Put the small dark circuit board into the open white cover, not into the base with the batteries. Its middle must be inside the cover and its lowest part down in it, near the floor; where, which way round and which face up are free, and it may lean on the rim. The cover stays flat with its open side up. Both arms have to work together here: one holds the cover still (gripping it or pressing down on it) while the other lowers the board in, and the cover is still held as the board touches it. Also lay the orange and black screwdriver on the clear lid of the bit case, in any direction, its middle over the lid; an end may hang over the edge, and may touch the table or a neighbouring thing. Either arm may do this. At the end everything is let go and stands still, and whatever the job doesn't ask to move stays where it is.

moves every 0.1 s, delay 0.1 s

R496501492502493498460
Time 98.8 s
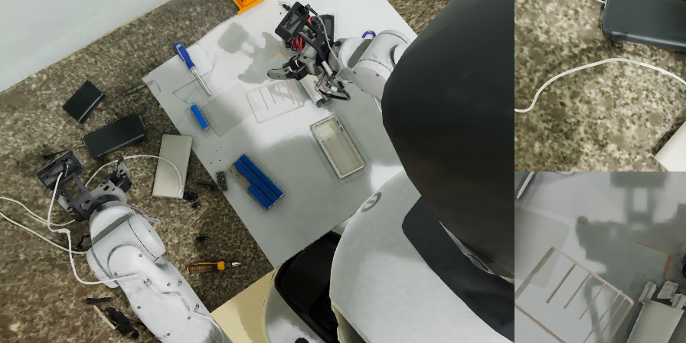C574 R513707382430555544554502584121e618705315 L418706312449557564578499562121e497697213

R492503484504486495460
R489505476505479492460
R487505472506475491479
R486505472507473491491
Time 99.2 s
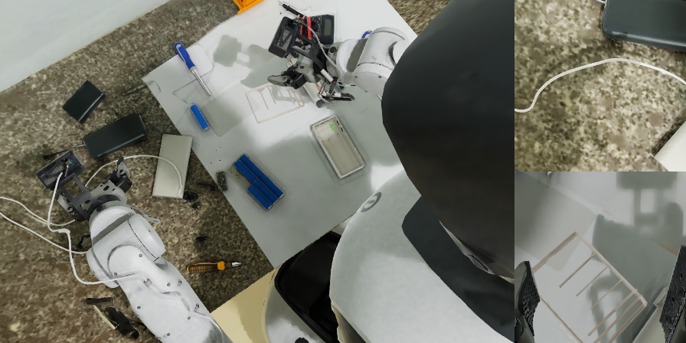C574 R510709374425559530533493594074e619703321 L418706312449557564578499562121e497697213

R486505471507473491500
R486505472507474491500
R486505471507474491500
R486504472507473491500
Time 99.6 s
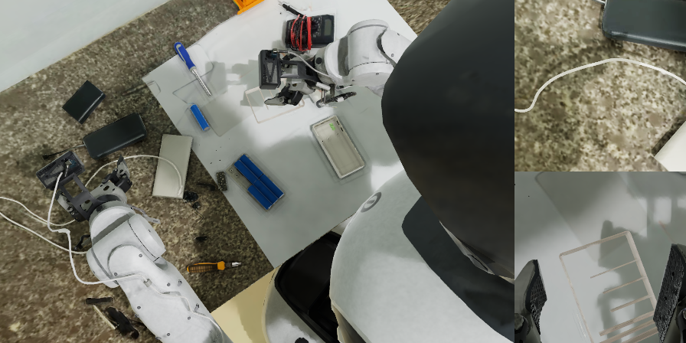C574 R504712361427568506492482598069e618700333 L418706312449557564578499562121e497697213

R485504472507473492500e483484538
R485504473508474492500e480480540
R486505472508473491500
R486504472508473491500
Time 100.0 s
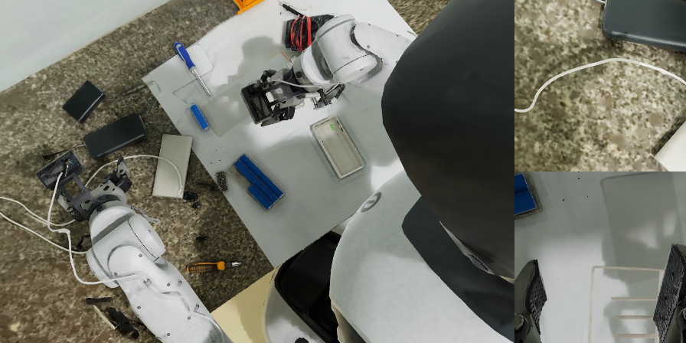C574 R499714349438577486453477585069e610694346 L418706312449557564578499562121e497697213

R484503472507473492500e464478529
R484503471507473492500e461473529
R486504475509474491500
R485505473508473491500
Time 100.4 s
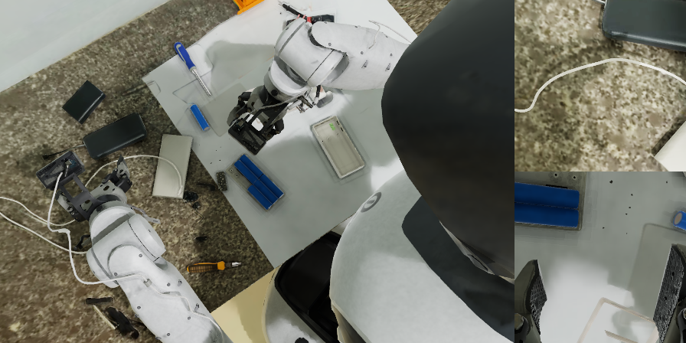C574 R494717336457586473421478557069e596685357 L418706312449557564578499562121e497697213

R484505470507473491500e452462518
R485508473507474491500e451428533
R487511478509473491500
R489517486512472491500e430380505
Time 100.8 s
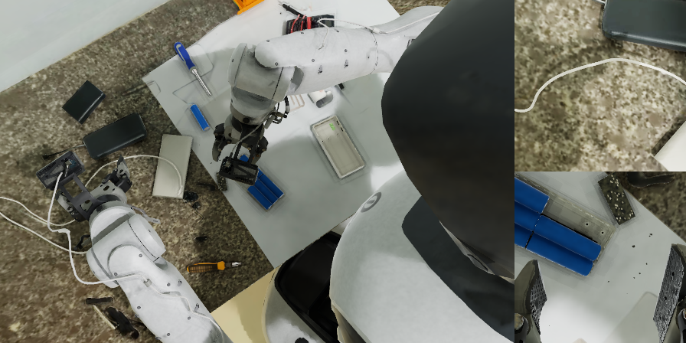C574 R488720321479591465403486522069e576667363 L418706312449557564578499562121e497697213

R489521489513470490500e420381470
R491522498513473491500e425399447
R492521505514475491500e435425434
R493513514512484495500e459454451
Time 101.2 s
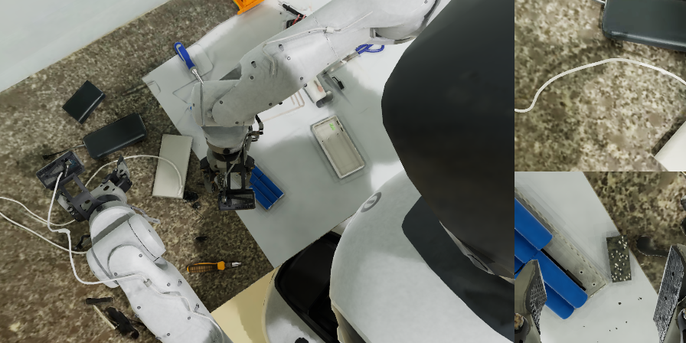C574 R485727311499595468401495489069e554636359 L418706312449557564578499562121e497697213

R494504515508493498500e481478473
R497500510504499500500
R499500502
hold
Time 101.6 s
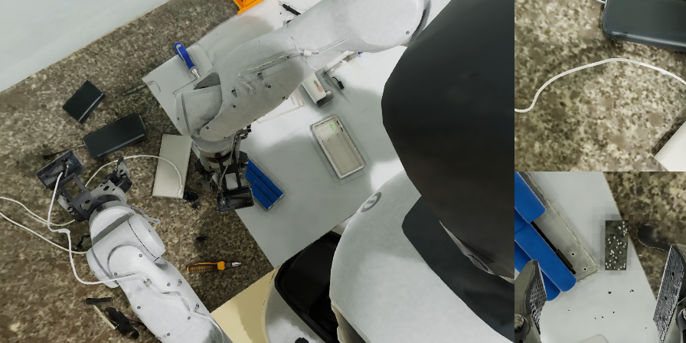C574 R484729315505597476402500479069e545626348 L418706312449557564578499562121e497697213

hold
hold
hold
R497506500500500500462
R494512500500500500462
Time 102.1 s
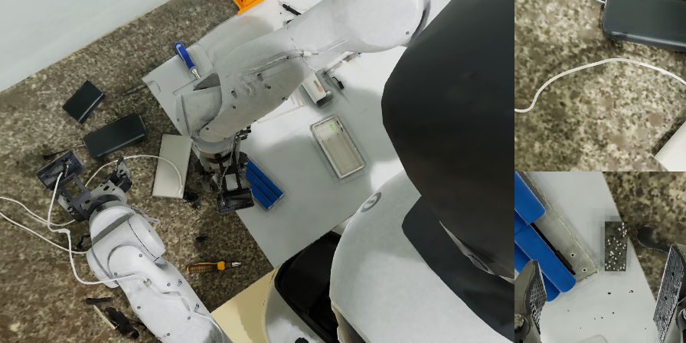C574 R483729315505597477402499479063e545626347 L418706312449557564578499562121e497697213

R495523498499500499474
R496530497499501499493e488515483
R499526498e489509483
R501518501
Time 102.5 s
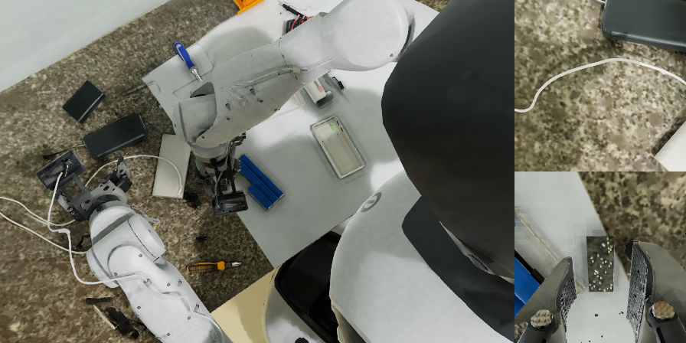C574 R481738314504597475402499480032e542631344 L418706312449557564578499562121e497697213

R501512501
R501510499
R501506499e497500494
R501503498e497498495
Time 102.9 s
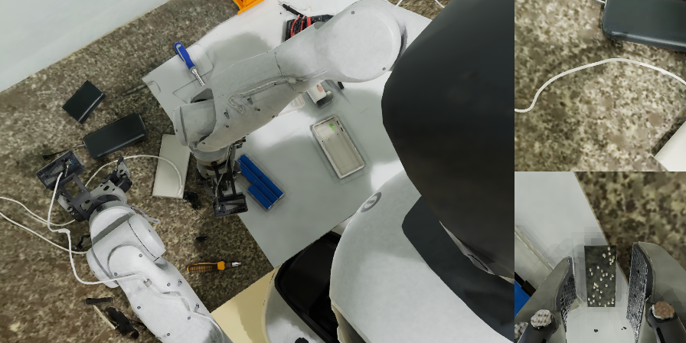C574 R481742314505597476402500480032e540634341 L418706312449557564578499562121e497697213

hold
hold
hold
R500500500500500500468 L500500500500500500460
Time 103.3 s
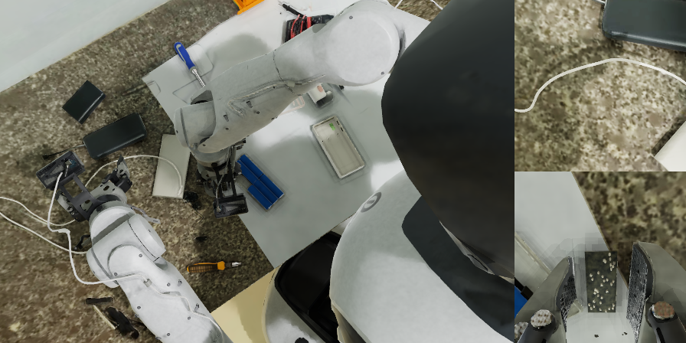C574 R481743314505597476402500480032e540633340 L418706312449557564578499562121e497697213

R500500500500500500468 L500500500500500500460
R500500500500500500481 L500500500500500500461
R500500500500500500484 L500500500500500500481
R501500500500500500484 L500500500500500500492
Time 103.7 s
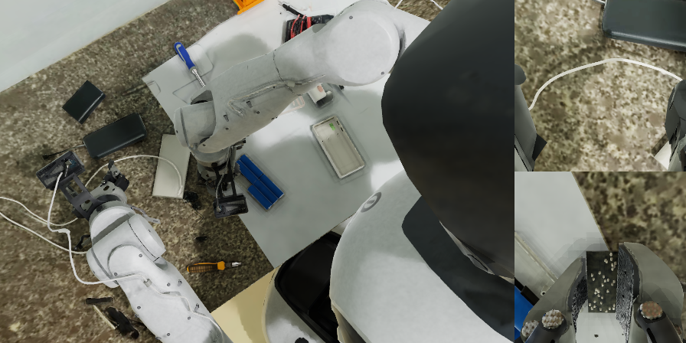C574 R481743314505597476402500480017e540633340 L418706312449557564578499562075e497697213

R500500500500500500484
hold
hold
R501491500 L510501501500504500500
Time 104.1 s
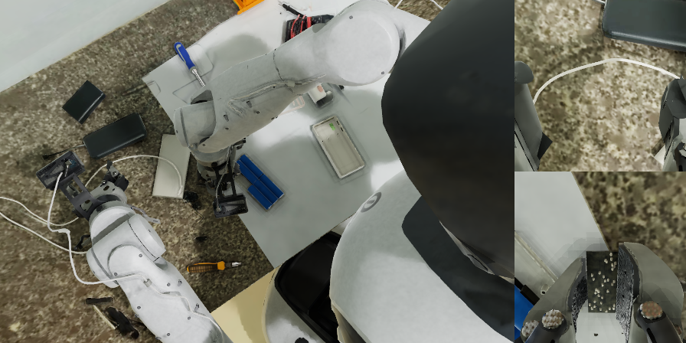C574 R481743314505597476402500480017e540632341 L418706312449557564578499562070e497697213

R501482500 L520501502499507500500
R503474503499504500490 L538503503498513500500
R506472505498509500490 L552504505498519501500
R521475513496517501490e521463522 L560506505497522501500
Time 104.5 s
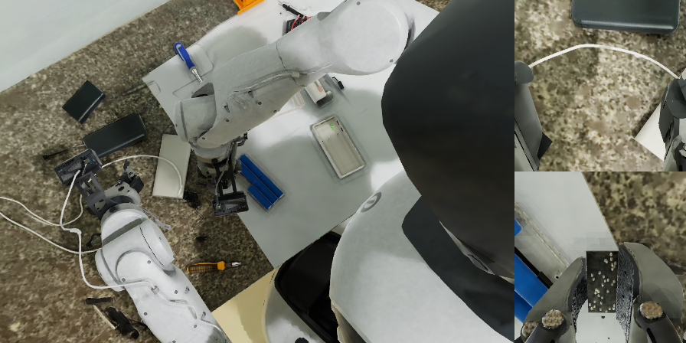C574 R482735314504597474401500484017e543627343 L429706313459558570586500550070e499697209

R534479519494523501490e532460531 L564506505497523501500
R547489528494526499490 L565505505497523501500
R548495527493526499490 L565506505497523500500
R551499526493526499490 L566505505497523500500
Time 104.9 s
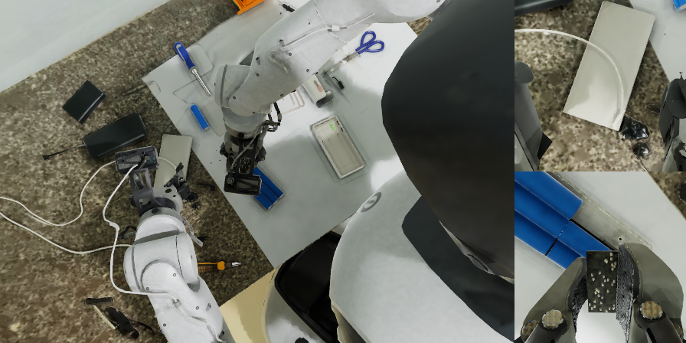C574 R495729321493594466402499518017e555614355 L455708315483560578598503519070e501697201

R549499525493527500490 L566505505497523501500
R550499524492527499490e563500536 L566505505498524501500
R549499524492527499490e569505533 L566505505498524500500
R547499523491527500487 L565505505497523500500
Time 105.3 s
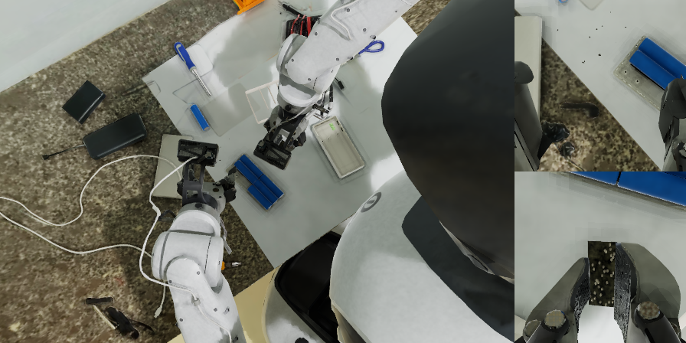C574 R515729332479590462416502554007e578611369 L482710317509563577599504485070e501696199

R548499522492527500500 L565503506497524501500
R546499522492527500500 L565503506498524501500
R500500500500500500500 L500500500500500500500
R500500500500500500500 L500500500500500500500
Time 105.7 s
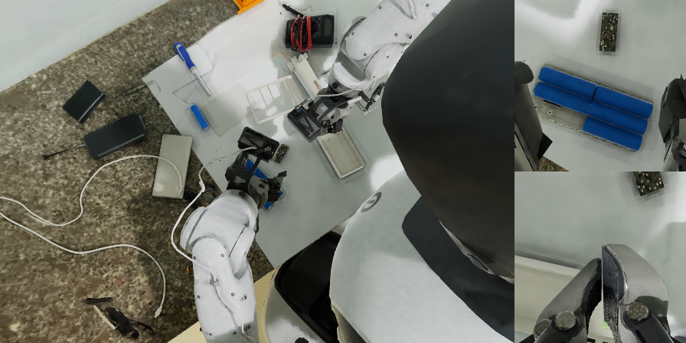C574 R531729340467587463437509577000e602613375 L505712319530566569591503458070e499697203

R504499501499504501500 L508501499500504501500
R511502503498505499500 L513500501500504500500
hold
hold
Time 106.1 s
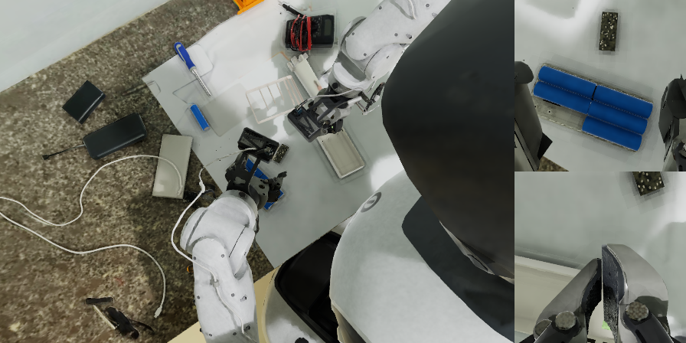C574 R532729340466586463438509578000e602613375 L505712319530566569590504457070e499696202

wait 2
R491500496503494499540 L497499493
R482500493505489499540 L494498485
R468499488509482498540 L488498472
R461500485512478497531 L486498463
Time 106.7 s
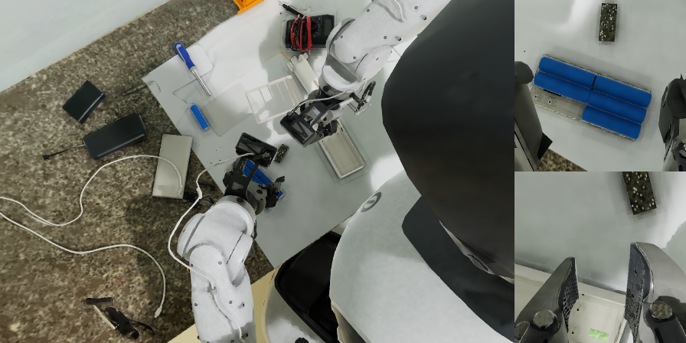C574 R527729339471589464430506571035e595612374 L504711315530566569590504457070e499695198

R463499485510480498518 L487499467
R473501488508485499508e466503489 L490500475e494486472
R487502495504492499500e485505496 L495500488e494491485
R496501496 L498501495
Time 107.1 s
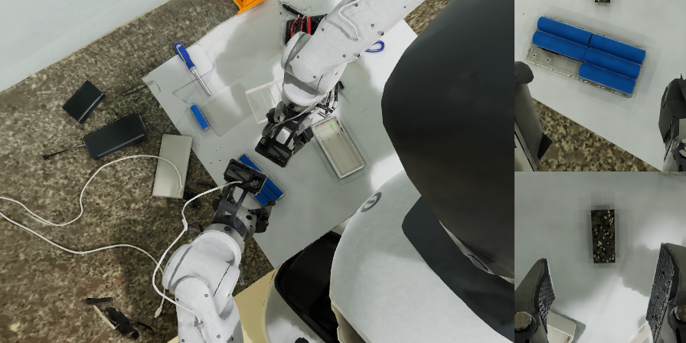C574 R514728334481594471415500553059e577610369 L499711304530566569590504457070e497691187

hold
hold
hold
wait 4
R499507499500500500472
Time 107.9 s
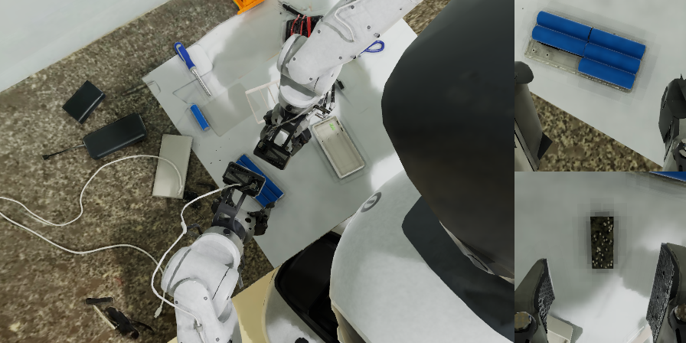C574 R514728334482594470415500552059e576612369 L499711303530566569590504457070e497690185

R498514497500500500472
R499525495500500500481
R499531495
R501527496
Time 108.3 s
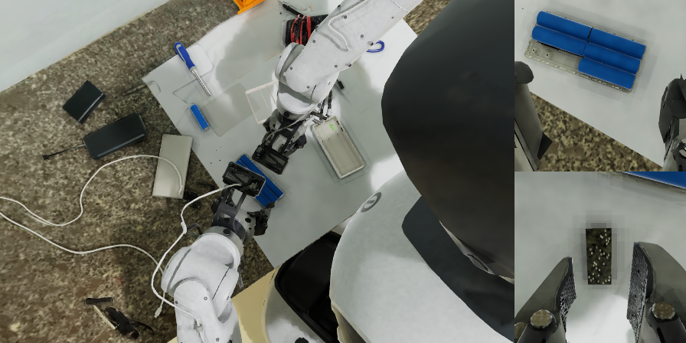C574 R513735333482594471414499552032e573615369 L499711303530566569590504457070e497690185

R501519498
R500512500e500512503
R501509500e501510503
R501504500
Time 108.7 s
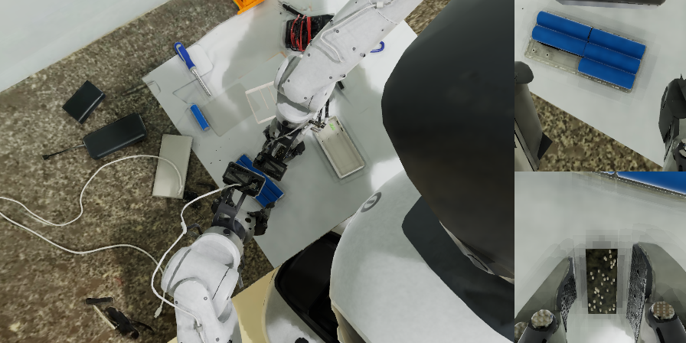C574 R513742332482594471414500552031e570621369 L499711303530566569590504457070e497690185

hold
hold
hold
R499500501500500501469
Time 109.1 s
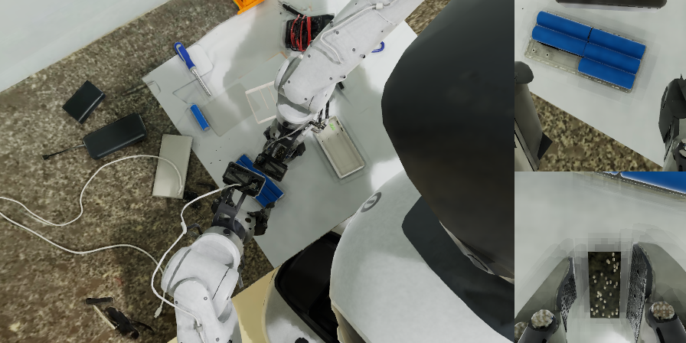C574 R513743332483594471414500552031e571622369 L499711303530566569590504457070e497690185

R499500501500500501469
R500500500500500500482
R501501500500500500483
R501501500500500500483
R501501500500500500483
R501492500 L506500503500502500500
R501484500 L512501505500504500500
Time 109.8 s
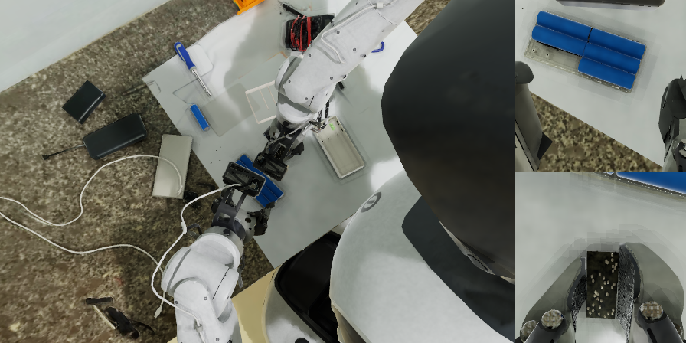C574 R513743332482594471414500552018e571622370 L500711303530566569590504457070e497690186

R501476502499503501490 L523502509499508500500
R502473503497506501490 L530504512498510501500
R515474509494513503490 L540503516499513500500
R527476514492519504490 L545504518499515500500e487504530
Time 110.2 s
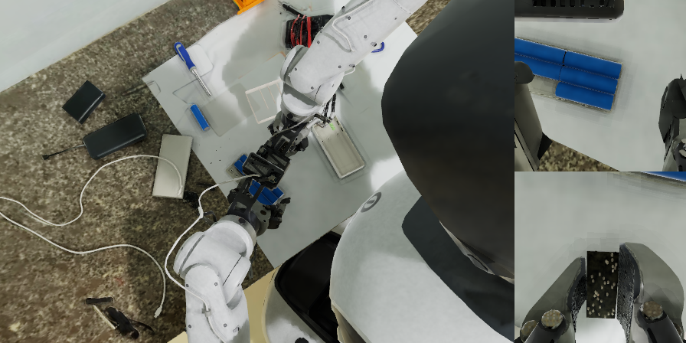C574 R515734333479593469418501558018e579618371 L510711307538567564585503447070e495692192

R539486518490522503490e576506517 L548504518498516501500e484502535
R541493519489522504490e583516512 L548504518498516501500
R541499519489523504490 L548504519499516501500
R538499518489522504490 L547505519499516501500e490499543
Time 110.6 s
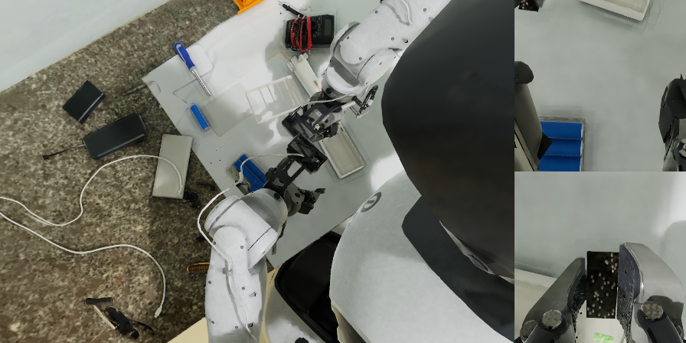C574 R531730340465587465439507579018e607620376 L529713314551568553571502430070e492694206

R528498514492516504490 L546510518498516501500e488495543
R519497511495511503490 L543515517498516502500
R508497505498506502490 L536520514498514501500
R501498502e511506496 L529522511499512501500
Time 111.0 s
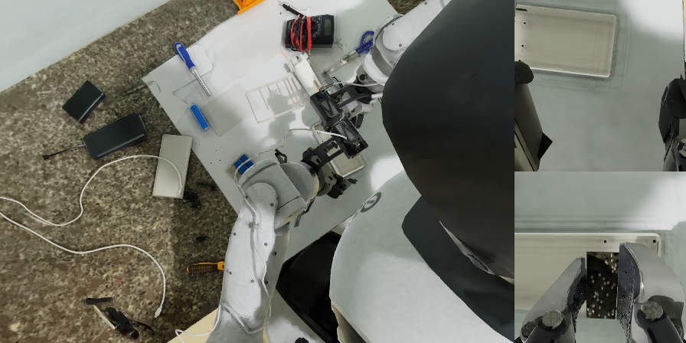C574 R542730345454582465456514589018e629626373 L547717321561569539554501416070e491694222

R499498501 L519520507499509501500e493493521
R499498500 L513515505499506501500e488491516
R499499500 L503510502499503502500
L501504501
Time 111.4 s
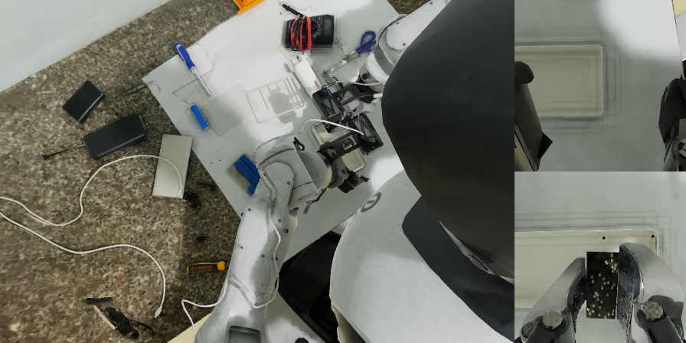C574 R542730345453581465457513589018e632627372 L555724323564570532544500410070e490692229

L500501500
hold
hold
L504508502500500500460
L509514504500500500460
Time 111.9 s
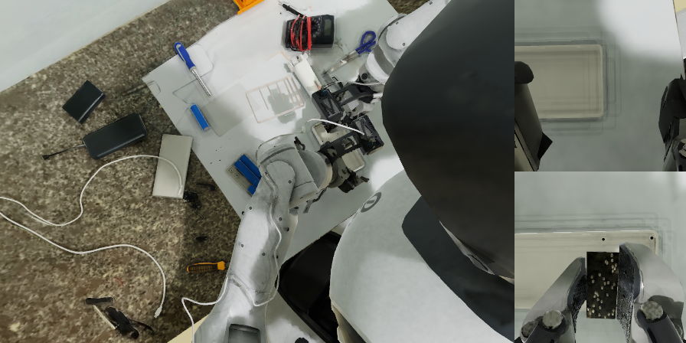C574 R542730345453581465457513589018e632627372 L555724324564570532544500410064e490692230

L514525504499500500464
L516533505499500500483e504500508
L511530502499500500493e497497507
L502524500
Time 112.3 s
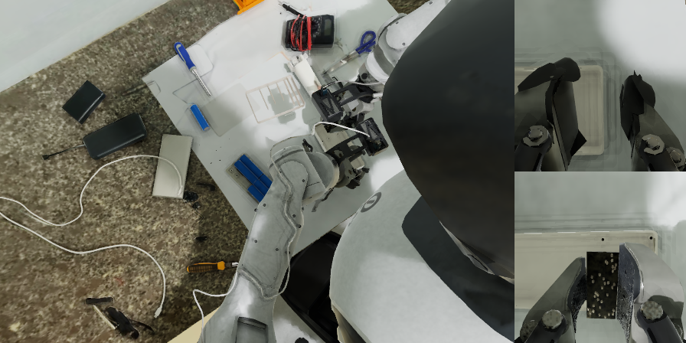C574 R542730345453581465457513589018e632627372 L561734326564570532544500410023e493693232

L499515500
L499511499
L501506499e494496504
L501503499e493496504
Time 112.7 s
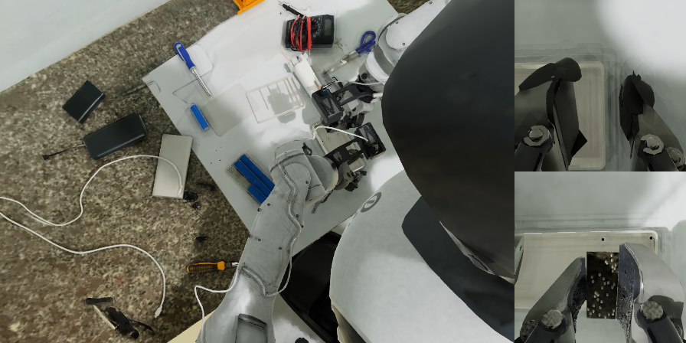C574 R542730345453581465457513589018e632627372 L561739326564570532544500410022e492692232

L498501500
hold
hold
hold
L499501500500500501478
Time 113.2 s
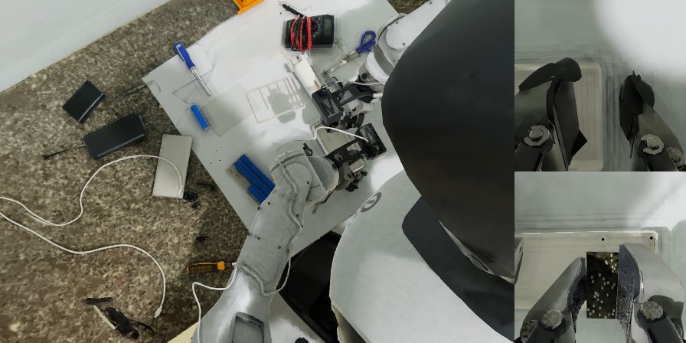C574 R542730345453581465457513589018e632627372 L561740326564570531544500410022e491691233

L499501500500500500478
L500501500500500500489
hold
hold
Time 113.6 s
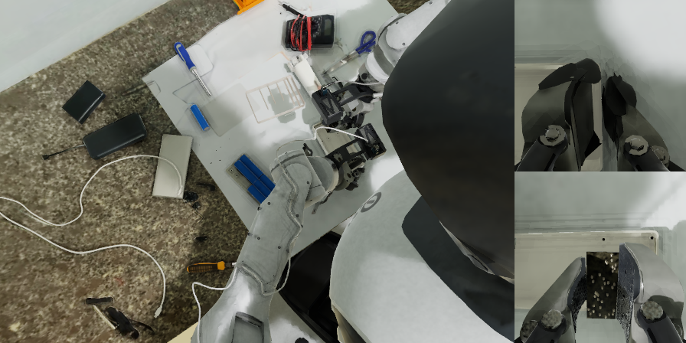C574 R542730345453581465457513589018e632627372 L561740326564570532544500410002e490691233

hold
hold
L500501500
hold
Le496497502
Le496497502
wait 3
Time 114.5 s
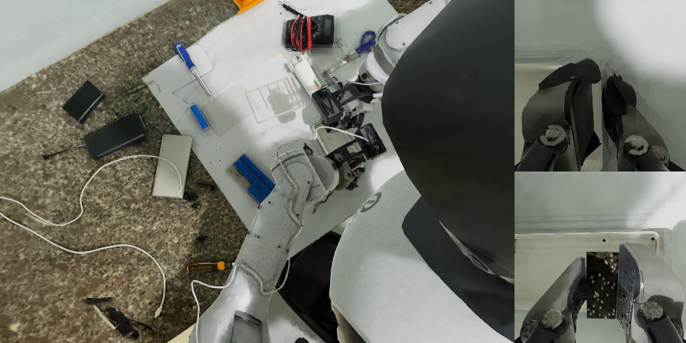C574 R542730345453581465457513589018e631627372 L561740326564570532544500410002e490691233

R500509500500499502490
R501517501501499504490
R503522501
R502522500500500501490
R501517500
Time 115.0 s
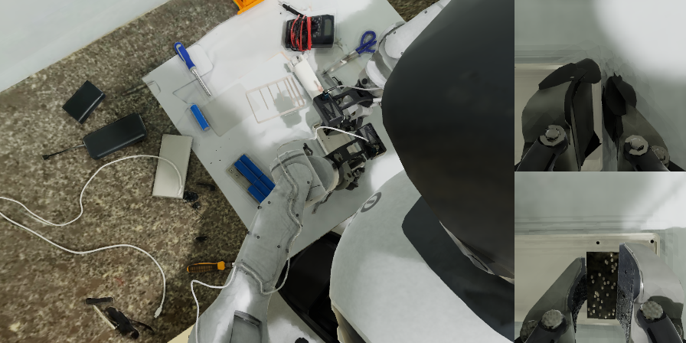C574 R541736345450579466456511589018e629629374 L561740326564570532544500410002e490691233

R503512500
R501505500
R500502500
hold
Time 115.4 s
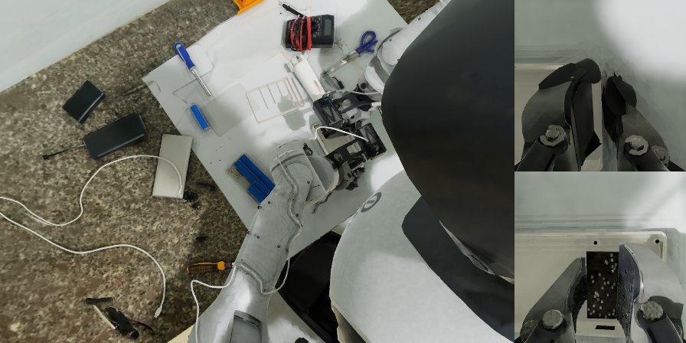C574 R542739345450579465455511589018e625630375 L561740326564570532544500410002e490691233

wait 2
R501501501500500500514
R501501501500500500510
R501501500500500500508
hold
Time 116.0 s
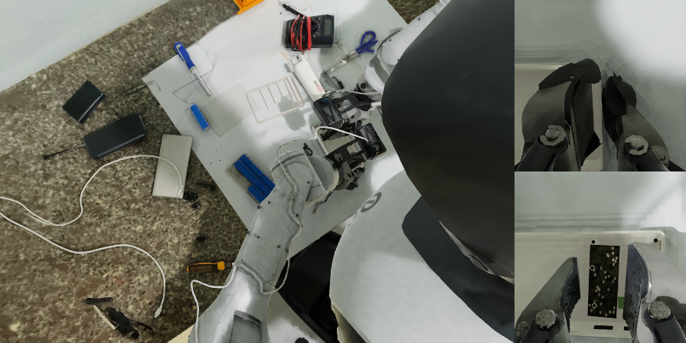C574 R542740346450579466456511589027e625630375 L561740326564570532544500410002e490691233

hold
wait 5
R500490500 L500501500500500500534
R500481500 L500501500500500500534
R503463506 L500488501500500500525
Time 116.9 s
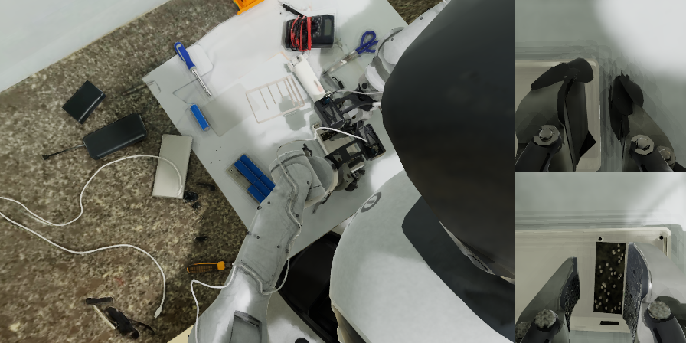C574 R543738345450579465455511589027e629631373 L561740326564570531544500410019e489690233

R508452511 L500479501500500500507e490493505
R515454521 L491463497501502501500e480487503
R520459527501501504500e562585432 L482455489501505503500
R522469532501503504500e537550449 L465466481502506503500
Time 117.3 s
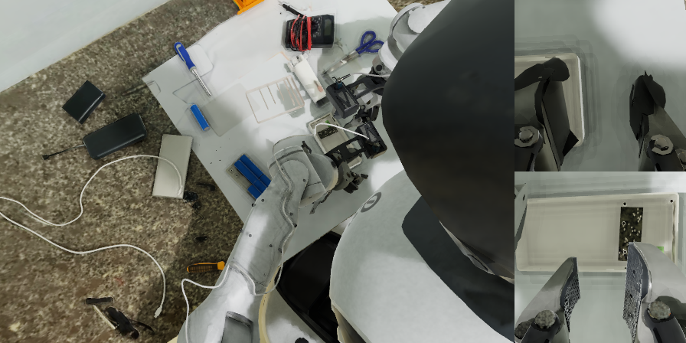C574 R549724348453580463453513587027e650643360 L558732323563573528543498410035e484687233

R523483528502503502500e520516471 L453482473502507503500
R512494513 L446494468500506505500
R504499504 L447495468500506504500e466470470
L447496467500506504500e468467470
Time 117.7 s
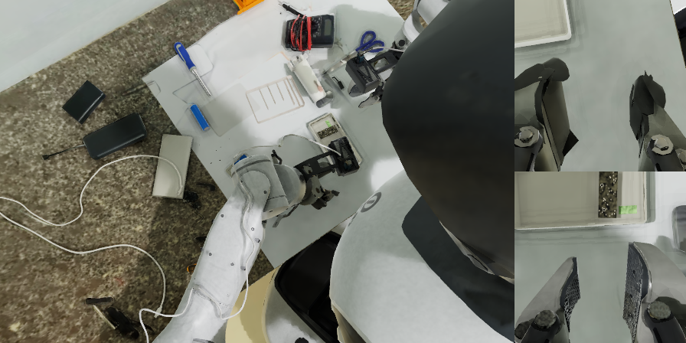C574 R556717356450579466455510589027e659655348 L539727311561576522534500406035e472679223

L446497466500507505500
L449497467500507504500
L448497468500506504500
Re500493503 L445498465499507506500
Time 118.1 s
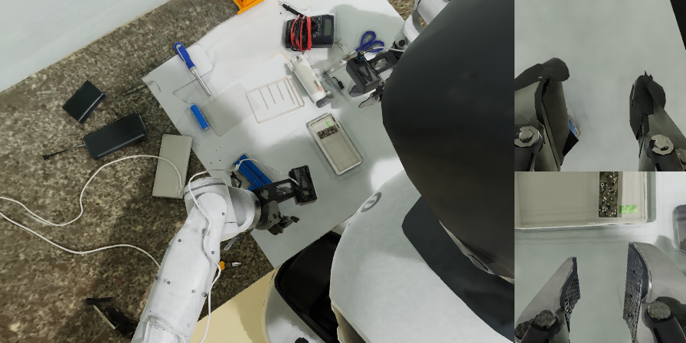C574 R556717356450580466455510589027e659654348 L517727297559579516525501403035e461663212

Re500492503 L443499465498507506500e479426492
L443499465498506505500
L443499465498506506500
L449498467498506505500
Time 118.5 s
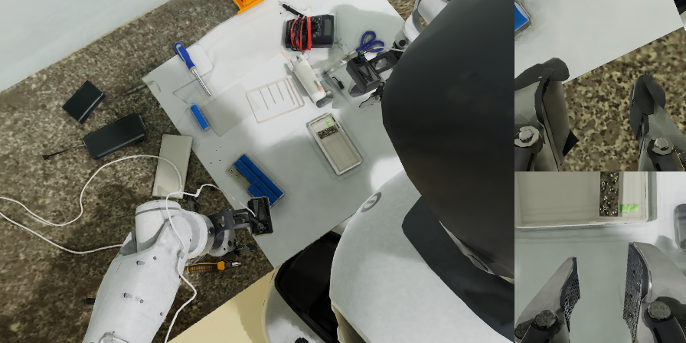C574 R556717356450580465455510589027e659653348 L495727282554583509516501401035e453638207

L452498470499505504500
L465498478499503503500
L477498485499502501500e500484500
L491498494e500488504
